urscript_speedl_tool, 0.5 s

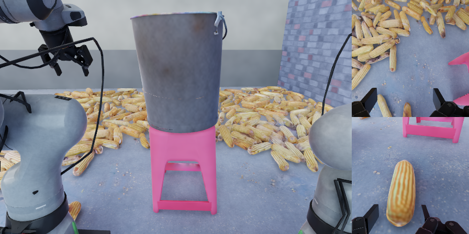R 26 595 347, -19 56 81, 97 0 23, 69. L -338 127 778, 2 88 48, 100 1 -7, 88. Camera 617, 0 33 94, 100 0 0

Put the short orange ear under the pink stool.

speedl(in_tool([-0.001, 0.000, 0.000, 0.00, 0.00, -0.01]), a=5) # right
rq_move(202) # right
speedl(in_tool([0.000, 0.000, 0.000, 0.00, 0.00, 0.00]), a=5) # left
rq_move(0) # left
